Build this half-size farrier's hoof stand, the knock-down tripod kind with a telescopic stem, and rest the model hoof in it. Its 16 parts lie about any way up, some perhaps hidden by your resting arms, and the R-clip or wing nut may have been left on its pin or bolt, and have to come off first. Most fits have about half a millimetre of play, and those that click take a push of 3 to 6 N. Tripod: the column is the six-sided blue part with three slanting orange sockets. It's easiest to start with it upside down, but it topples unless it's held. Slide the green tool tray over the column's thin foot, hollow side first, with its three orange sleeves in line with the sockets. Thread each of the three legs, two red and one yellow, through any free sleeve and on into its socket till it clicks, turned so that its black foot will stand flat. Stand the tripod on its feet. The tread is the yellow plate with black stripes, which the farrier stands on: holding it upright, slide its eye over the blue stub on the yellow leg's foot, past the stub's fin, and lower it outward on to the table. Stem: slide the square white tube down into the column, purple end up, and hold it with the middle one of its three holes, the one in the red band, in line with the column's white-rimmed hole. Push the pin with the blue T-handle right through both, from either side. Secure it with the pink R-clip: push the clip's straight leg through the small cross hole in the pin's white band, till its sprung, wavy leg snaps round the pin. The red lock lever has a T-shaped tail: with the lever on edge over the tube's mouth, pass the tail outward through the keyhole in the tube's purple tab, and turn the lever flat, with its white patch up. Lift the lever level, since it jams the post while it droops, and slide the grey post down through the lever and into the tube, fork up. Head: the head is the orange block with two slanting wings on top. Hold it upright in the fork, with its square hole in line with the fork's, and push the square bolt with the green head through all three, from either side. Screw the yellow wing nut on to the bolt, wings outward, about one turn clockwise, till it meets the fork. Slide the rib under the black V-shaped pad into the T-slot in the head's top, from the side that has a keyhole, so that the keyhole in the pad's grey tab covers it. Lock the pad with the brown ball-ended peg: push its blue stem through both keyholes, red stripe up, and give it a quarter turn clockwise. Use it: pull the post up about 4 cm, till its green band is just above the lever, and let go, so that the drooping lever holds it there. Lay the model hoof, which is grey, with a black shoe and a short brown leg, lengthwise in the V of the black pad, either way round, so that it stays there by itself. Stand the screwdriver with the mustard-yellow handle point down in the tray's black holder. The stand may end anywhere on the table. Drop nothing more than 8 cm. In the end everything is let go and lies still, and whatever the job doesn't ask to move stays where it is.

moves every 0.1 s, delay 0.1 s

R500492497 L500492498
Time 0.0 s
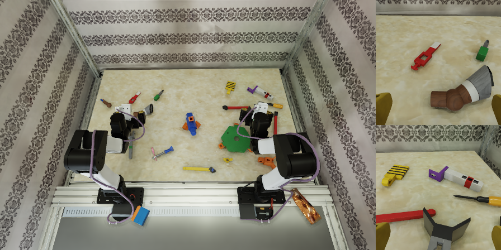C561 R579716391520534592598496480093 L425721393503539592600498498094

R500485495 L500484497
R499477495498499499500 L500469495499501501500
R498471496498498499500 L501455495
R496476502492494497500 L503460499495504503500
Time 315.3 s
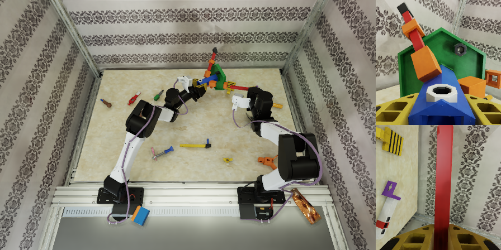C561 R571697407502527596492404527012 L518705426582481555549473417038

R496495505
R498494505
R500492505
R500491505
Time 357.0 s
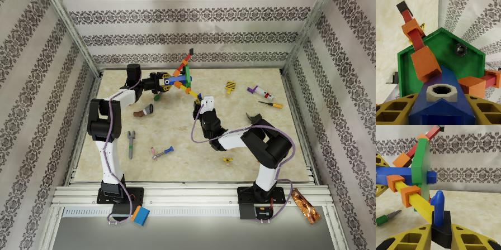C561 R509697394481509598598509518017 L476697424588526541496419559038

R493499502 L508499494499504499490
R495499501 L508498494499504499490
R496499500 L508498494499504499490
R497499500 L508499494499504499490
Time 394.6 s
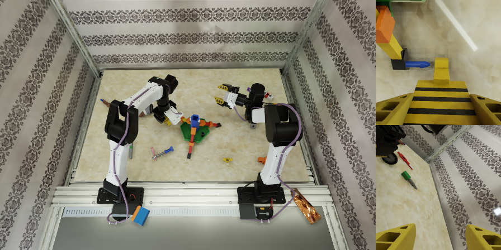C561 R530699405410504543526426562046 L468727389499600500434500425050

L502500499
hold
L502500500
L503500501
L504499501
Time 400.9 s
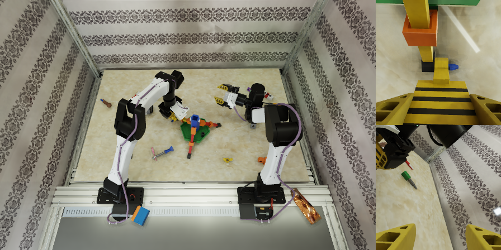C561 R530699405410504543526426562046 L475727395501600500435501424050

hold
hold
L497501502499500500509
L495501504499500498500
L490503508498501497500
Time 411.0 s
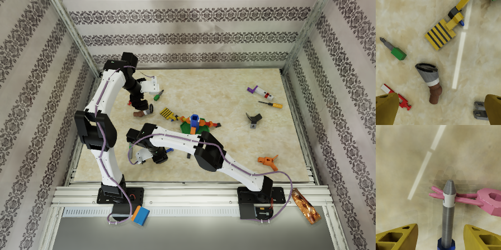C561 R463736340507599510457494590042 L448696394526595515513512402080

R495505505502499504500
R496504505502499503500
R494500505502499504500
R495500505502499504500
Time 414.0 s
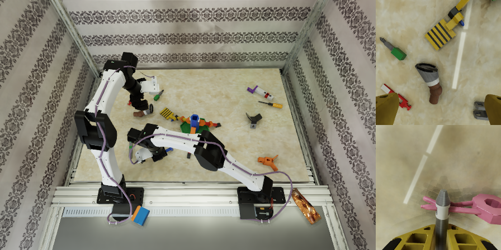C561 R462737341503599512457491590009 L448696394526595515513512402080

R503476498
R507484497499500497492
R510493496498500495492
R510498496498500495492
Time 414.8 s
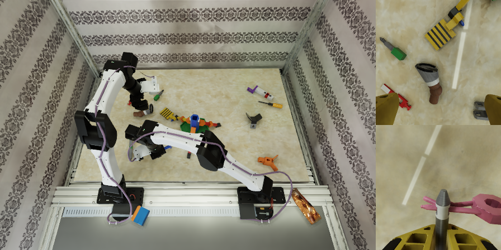C561 R461731342502599512457490590009 L448696394526595515513512402080

R503499498
hold
R501502499
hold
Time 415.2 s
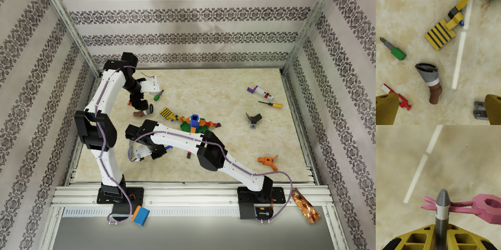C561 R462730341504599512457491590009 L448696394526595515513512402080

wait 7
R500500500500499501492
R501499501500498503492
R503495500501495508492
R501488500502492514492
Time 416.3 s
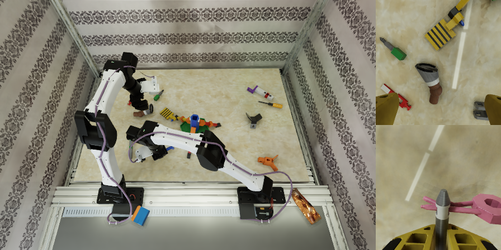C561 R465733340506599510456493590009 L448696394526595515513512402080

R497479502504489522492
R491474505505487528492
R488476505504485530492
R485479504504483531492
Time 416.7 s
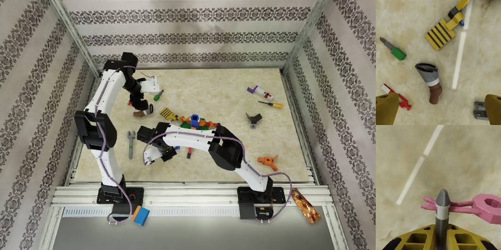C561 R473729339495599513449487585009 L448696394526595515513512402080

R484481503503483531492 L502500497498497498495
R485481502503482531492 L504500494497495496495
R484478501504482531492 L510500486493489492495
R484475501504481532492 L516499478489484487495
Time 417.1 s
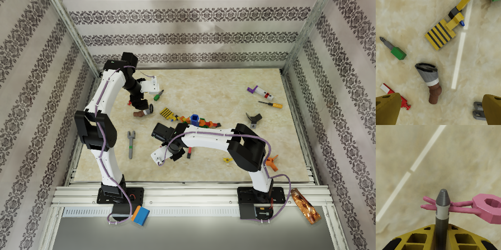C561 R477726339474596512443474578009 L448696394526595515515511402076

R484473500505481532492 L523498467483478483495
R484472499505480532492 L527490461481474479495
R485471499505480532492 L531483457480471478495
R486470498505480533492 L533479456478470478495
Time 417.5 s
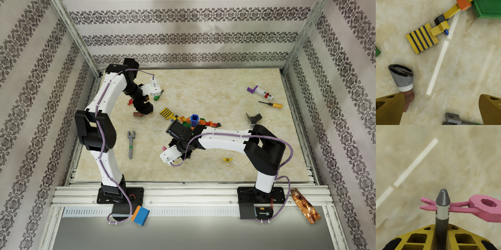C561 R480724338453588509439460569009 L452700387535593505536492407069

R488468497505480533492 L533479456476470478495
R489467496505479533492 L532481456473470479495
R489465496506479533492 L530483454471470480495
R490464495507479533492 L529481454469471481495
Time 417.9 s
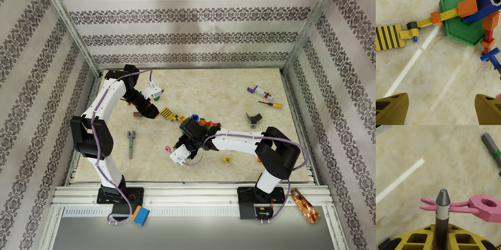C561 R484721338434575502441446560009 L459698375550587497557464426061

R492464493507478533492 L528480454468472482495
R493463493507478533492 L527478456467473482495
R495462493507478533492 L525478455465473483495
R497462492507478533492 L523478455464474484495
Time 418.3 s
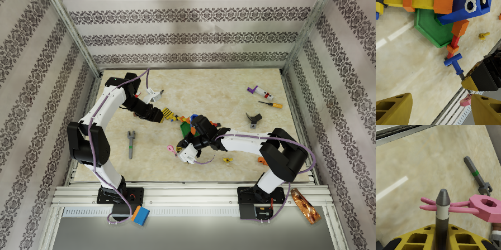C561 R486717338420559494447433552009 L466696363563577488566438458054

R500462490508478533492 L522477455462475485495
R501461489508477533492 L521476456461477485500
R503462488509477533492 L519476458460478486500
R504464488509478532492 L517477458459479487500
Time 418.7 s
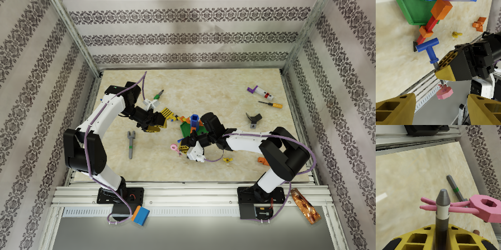C561 R488711338410539483458420543009 L471693351575563480565424499049

R506471488508480528492 L515477460460481488500
R506478488506481523492 L513477463462483489500
R504484489505485517492 L511479472470487491500
R503489490504488513492 L508482478477491492500
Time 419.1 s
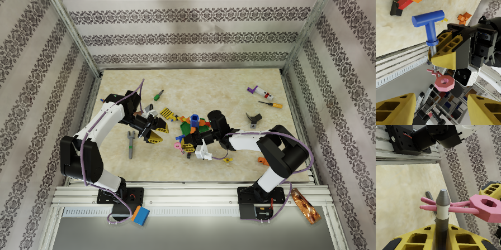C561 R489704337406520473471410533009 L474689342583549474556426538049

R502493491502491509492 L506485485485495493500
R502497493500493506492 L504488488491497494500
R502499495499494504492 L503489489494498495500
R502501495499495503492 L503491489495499496500
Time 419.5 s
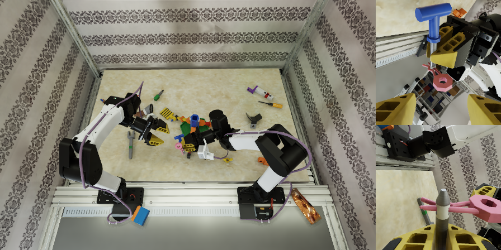C561 R490702336406514469476407529009 L475687340586544473551430550049

R502501496499496502492 L503491489496499496500
R501499497500497502492 L503491489497500496500
L502492491498500496500
L501494494498500497500
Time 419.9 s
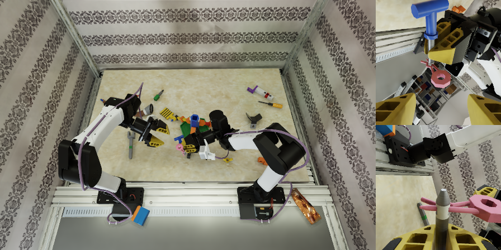C561 R490702334407512465477407528009 L476686338587542473550430551049

L500498496
L500500497
L499500498
L499500498
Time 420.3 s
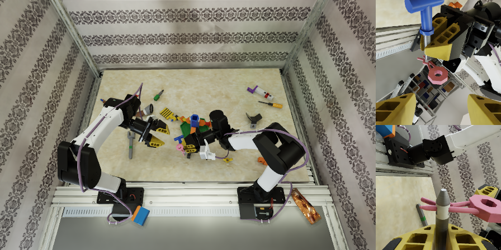C561 R490702334407511464478407528009 L476685338588539473548429552049

hold
hold
hold
hold
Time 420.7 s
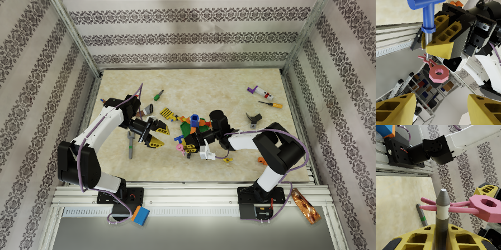C561 R490702334407511464478407528009 L476685337588539472548430553049

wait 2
L502502500501500499500
L504504500501500498500
L510508498501500494500
L515511498503501490500
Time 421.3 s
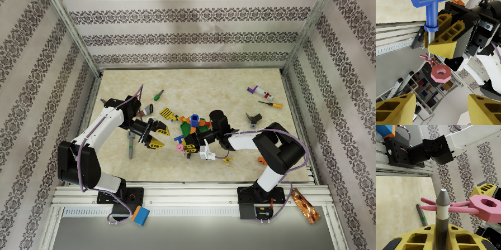C561 R490702334407511464478407528009 L476686336588538471548431555049

L519510499504500489500
L521507503506500489500
L517502507507499491500
L516498509507499493500
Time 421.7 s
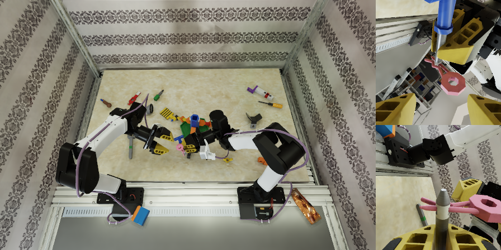C561 R490702334407511464478407528009 L480691332590532469544430556049

L514498509506498495500
L514499506505499496500
L511498507505499496500
L511498508505499497500
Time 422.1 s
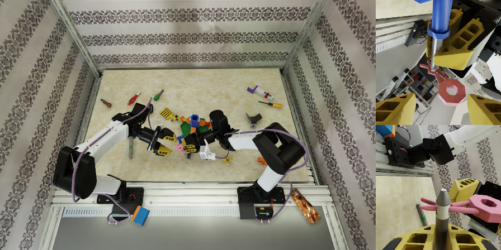C561 R490702334407511464478407528009 L484691332590530470542428555049

L511499507505499497500
L512500504505499497500
L510499505506499497500
L508498507506499498500
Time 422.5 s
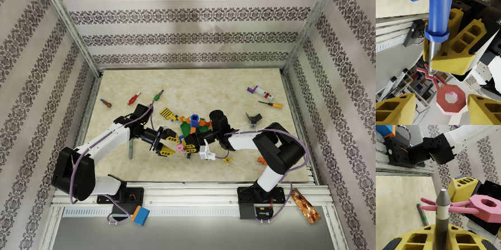C561 R490702334407512465477407528009 L486692331591529469542429556049

L506497509507499498500
L505498509507499498500
L504498508507499498500
L504498508506499499500
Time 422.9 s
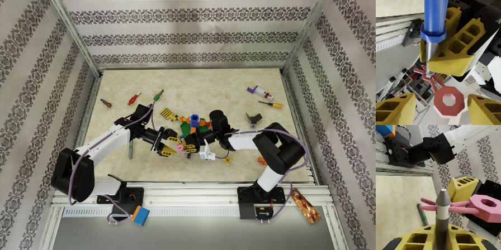C561 R490702334407512465477407529009 L487692331591528470541428556049

L503499506506499499500
L502500505505499499500
L501500504504499500500
L500501503
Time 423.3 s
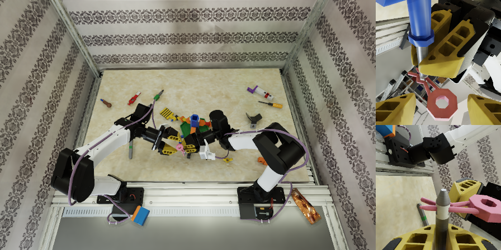C561 R490702334407512465477407529009 L488691332592528471540425553049

L500502501
hold
hold
hold
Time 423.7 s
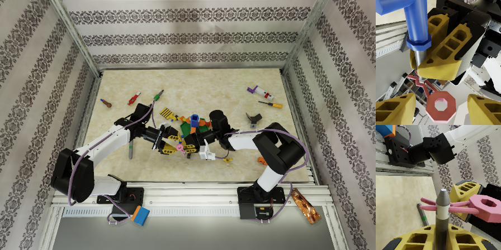C561 R490702334407512465477407529009 L488692333592529472540424552049

hold
L500500499499500500460
L500500499499500500460
L500500500500500500471
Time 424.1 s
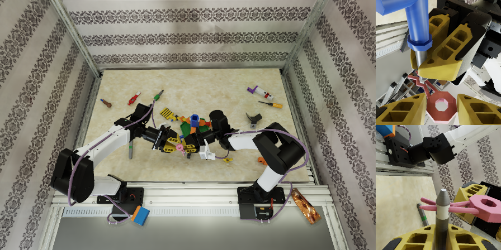C561 R490702334407512465477407529009 L488692333592529472540425553028

L500500500500500500474
L500499500500500500474
L500500500500500500474
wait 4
R500502499499500499492 L500498500500501499490
R501503498 L500496500501501498490
R501505498498500498492 L501494501
R501506497497500498492 L501493501502501497490
R502508496496499497492 L501491501502501496490
R502509495496499497492 L501489502503501495490
R503511494495499496492 L501487502503502494490
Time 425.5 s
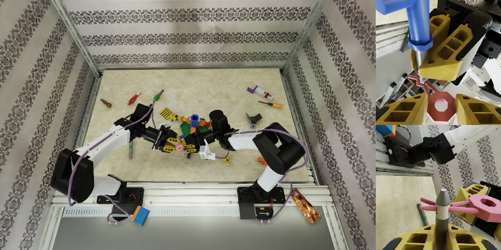C561 R490702335407512465477407529009 L488692333592529472540425553027

R503512493495499496492 L501484503503502494490
R504514492494499496492 L500481504504502493490
R504515492494499495492 L500478504504502492490
R505517491493498495492 L500474504505503491490
R505518490492498494492 L499471504505503491490
R504515491493499495492 L498470505504503492490
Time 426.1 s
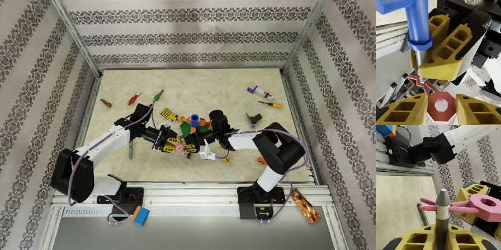C561 R490702335407512465477407529009 L488692333591529472540425552027

R504513492494499496492 L497469506502502493490
R504512493495499496492 L495470507500502493490
R504512493495499496492 L494471507499502493490
R504512493495500496492 L494472506498501494490
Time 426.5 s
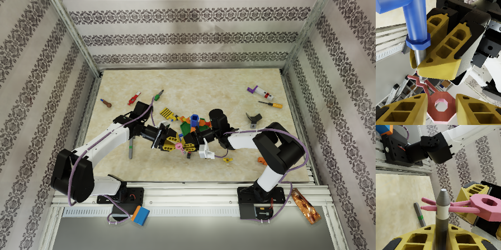C561 R489701336407511465479406527009 L487690334591532473542424550027

R505512492495500497492 L493474506497501495490
R505510493496499497492 L493474506497501495490
R505510493496499497492 L492475506496500496490
R506512492495499496492 L493478505496500495490
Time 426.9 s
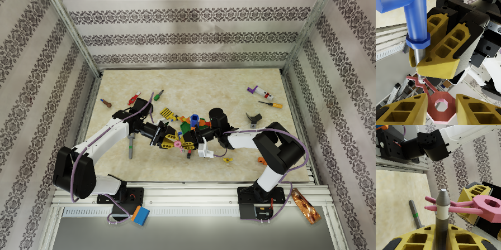C561 R488699337406510466481405524009 L486688335590533472543424549027

R508515490493499496492 L495480503496500495490
R509516488493498495492 L496482502495500495490
R509517488493498495492 L496482502495499495490
R509517488493498495492 L496482502494499495490
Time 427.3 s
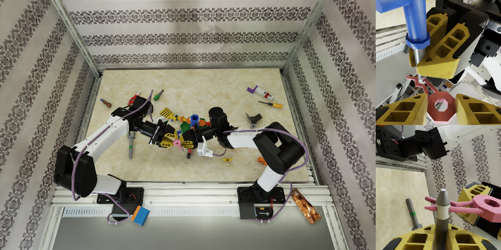C561 R488698338406510467482404523009 L486687336590534472544424547027

R509517488493498495492 L496482502494499495490
R509517488492498495492 L496482502494499495490
R509517488493498495492 L496482502494499495490
R509517488493498495492 L496482502494499495490
R509517488493498495492 L496482502494499495490
R509517489493498495492 L496482502494499495490
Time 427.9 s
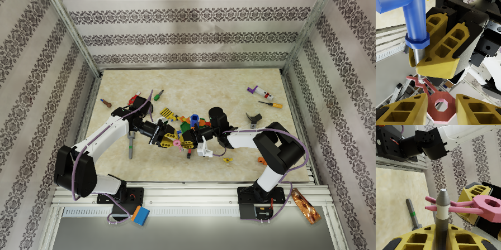C561 R488698337406510467482404523009 L486687336590534472544424547027

R509517489493498495492 L496482503494499495490
R510517489493498495492 L496482502494499495490
R510517489492498495492 L497483502494499495490
R500500500500500500492 L500500500500500500490
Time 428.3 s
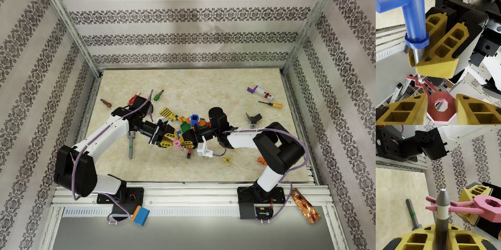C561 R488698337406510467482404523009 L486687336590534472544424547027

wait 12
R500500500
hold
hold
hold
hold
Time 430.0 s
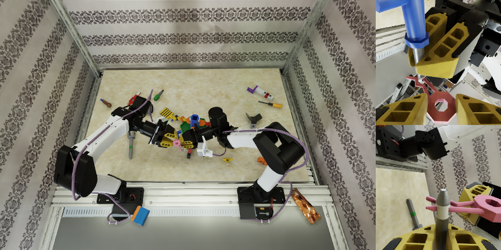C561 R488698338406510467481405523009 L485687336590534472544424547027

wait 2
R501502499 L501497501501500498490
R501505497498499499492 L501494501501500497490
R502508496497499498492 L502491501502501496490
R502511495496499497492 L502488501502501495490
R503514494495499496492 L502485501502501493490
R504516492494498495492 L502483502503501492490
R504518491493498495492 L503479502504502491490
R505519490493498494492 L503475502504502490490
R505520489493498495492 L503472502505502489490
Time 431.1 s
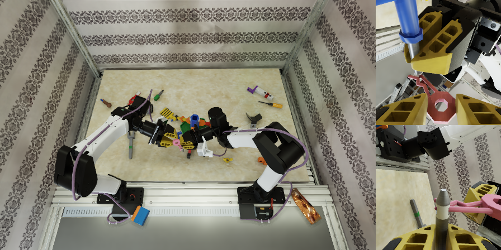C561 R488700337407512466479406526009 L485686336590533472543423548027

R505519488493498495492 L503469502505503488490
R505518488494498495492 L502470502506503489490
R505515488494498496492 L501474503505502491490
R503507492497498498492 L499483502503501495490
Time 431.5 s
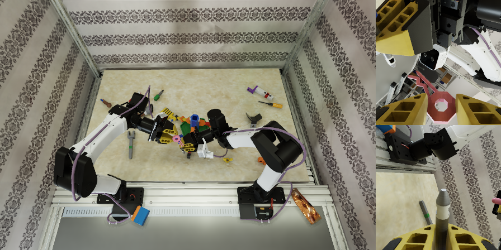C561 R489704336407514465475408531009 L486679338592526472537418544027

R501501495500499501492 L497490501500500500490
R500495498502499503492 L496494501499500503490
R498491500504500504492 L496497502499500505490
R498491499504499504492 L497501502499500504490
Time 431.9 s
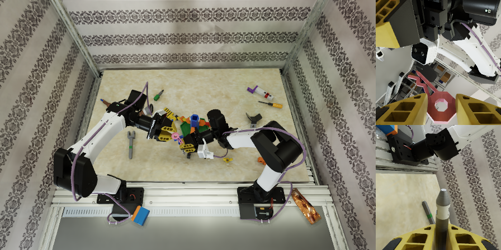C561 R489705336407515465474409532009 L485675338593525473535417544027

R497488500506500505492 L497506502498500506490
R497485502507500506492 L496509503498500507490
R496483503507500507492 L496508504498500507490
R496481504508500507492 L496509504499500508490
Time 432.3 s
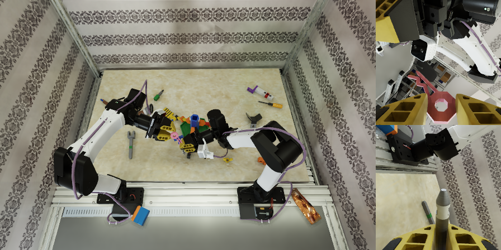C561 R489704336407514465474409532009 L484674338592526472537419545027

R495479504509500508492 L496509503499500508490
R495478505509501508492 L496509503499500508490
R495479504509501507492 L496508503499500507490
R496481503507501506492 L497509503499500506490
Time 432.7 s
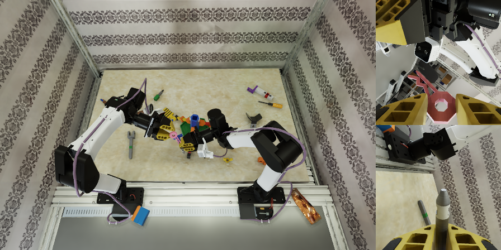C561 R489703337407513466476407529009 L483675339592529472539420546027

R496482502507500506492 L498508502499500505490
R497483502506501506492 L499508503499500505490
R497483502506500506492 L499507503500501505490
R497483502506500505492 L499507503500501504490
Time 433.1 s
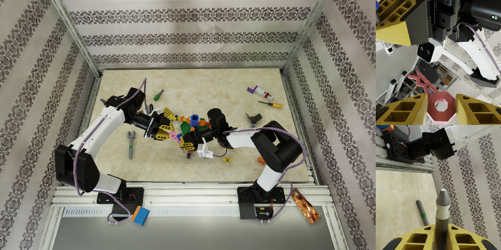C561 R488702337407513466477407528009 L483675339591531472541422547027

R498485501505501504492 L499506502500500503490
R498487501504501504492 L499505500
R499492501502501502492 L500502500
R500498501
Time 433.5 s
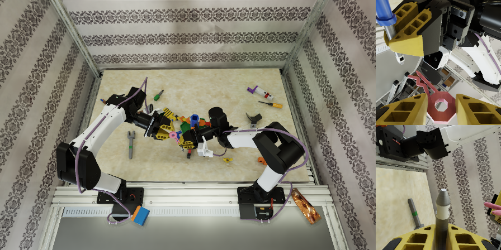C561 R488698338406510467481405523009 L483676339590533472543423546027

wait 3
L501499496502501501490
L502498494506503501490
L505494486515506502490
R500502499 L507488479523509502490
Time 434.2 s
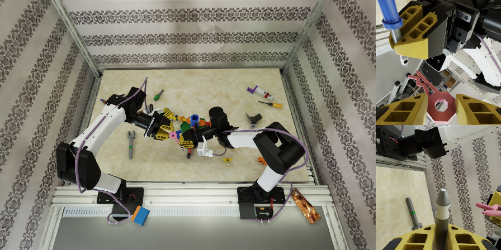C561 R488698338406510468482404523009 L482677339589535472545423545027

R500502499 L509481471534513501490
R500502499 L509477470540514500490
R500502499 L508476473544514499490
R500502499 L507474477546513497490
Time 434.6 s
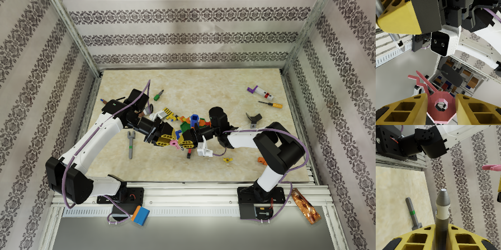C561 R488698338406510468482404523009 L484673328585545471551416519027

R500502499 L509481481544511499490
L511487484541510502490
L516508488536508510490
L520524493532504517490
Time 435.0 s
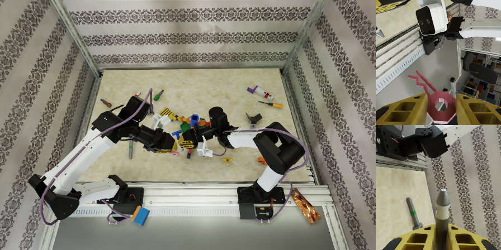C561 R488698338406510468482405523009 L486670317579556477553417481027

L523538496531500521490
L524546499531496523490
L523548501534492522490
L523544502537490519490
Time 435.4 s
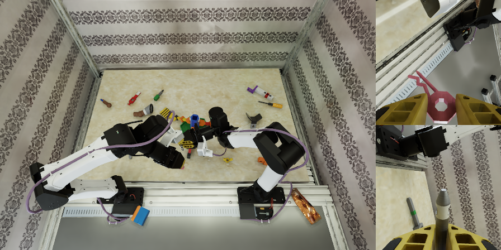C561 R488698338406510468481405524009 L491681308561578486565440454027

L522531500540489510490
L523521500542489503490
L530515503540489494490
L537512507538490489490
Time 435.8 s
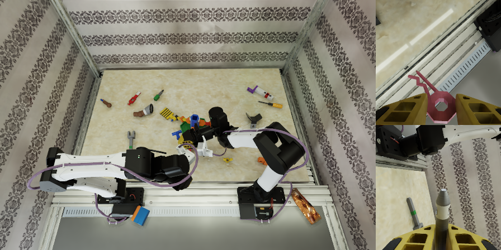C561 R488698338406510468481405524009 L495695300546588513571472436027

L546517518531491484490
L554520523526494481490
L555523530521496479490
L555523532520499479490
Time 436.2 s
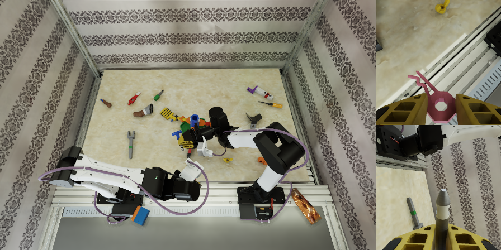C561 R488698338406510468481405524009 L505706301550579536571486431027

L549519537519500478490
L544516538520501478490
L535510538521501479490
L528496528517500481490
